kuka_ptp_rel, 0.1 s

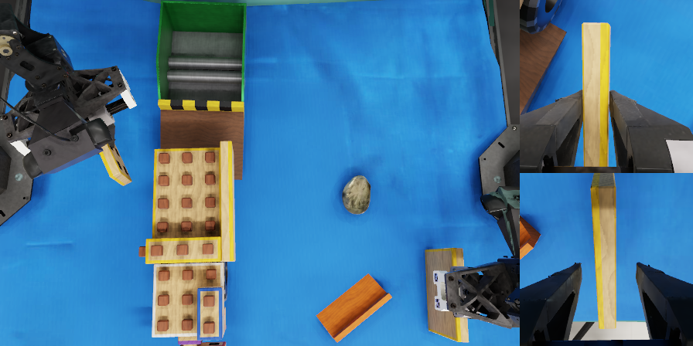R joints 42 -15 40 0 66 133, -167 -285 116, 1 -1 -100, -3 -100 0, 35. L joints 20 -19 44 -20 64 91, 25 225 128, -27 -15 -95, -47 88 0, 15. Camera -134 11 681, 21 -2 -98, 1 -100 2

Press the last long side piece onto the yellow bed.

R: GRIP(34.0)
L: PTP_REL {A1 -4.34, A2 0.90, A3 -3.02, A4 0.19, A5 1.33, A6 -0.76}
L: GRIP(0.0)
